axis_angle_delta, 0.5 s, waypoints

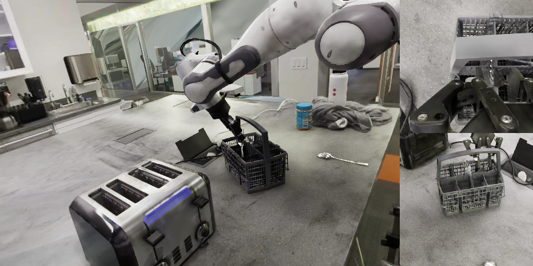R 690 -176 140, -33 -37 -87, -80 60 5, 37. Camera 229 567 504, 62 -70 -36, -78 -62 -13

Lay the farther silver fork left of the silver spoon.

position: -0.1 0.0 0.1; rotation: -0.15 0.92 0.36 0.2; gripper: 0.0
